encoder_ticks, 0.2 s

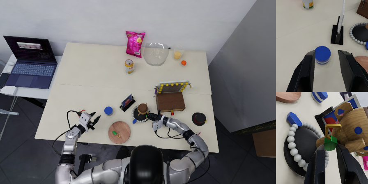R joints -49 -55 64 8 4 -30 12, 300 -15 87, 30 90 -32, 65 5 76, 15. L joints 50 77 47 -14 -72 12 -38, 256 283 174, 77 -47 -42, -52 -85 0, 31. Camera 56 42 1001, 40 2 -92, 7 -100 1
1494,1423,2775,2143,2090,1702,2179,15,2615,2929,2579,1892,1226,2182,1613,31

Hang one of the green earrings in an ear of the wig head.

1494,1423,2775,2143,2090,1702,2179,0,2582,2940,2529,1886,1222,2153,1630,72
